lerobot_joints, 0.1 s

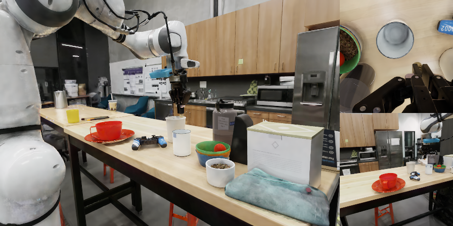R joints -12 -4 3 -109 0 108 19, 549 -86 173, 4 -2 -100, 47 89 0, 11. Camera -180 -476 294, 84 51 -15, 51 -86 -4
{"j1.pos": -11.5, "j2.pos": -4.0, "j3.pos": 2.6, "j4.pos": -108.9, "j5.pos": 0.0, "j6.pos": 107.8, "j7.pos": 18.7, "grip.pos": 13}

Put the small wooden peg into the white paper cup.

{"j1.pos": -9.8, "j2.pos": 2.9, "j3.pos": 4.4, "j4.pos": -99.5, "j5.pos": 0.0, "j6.pos": 103.5, "j7.pos": 24.4, "grip.pos": 0}
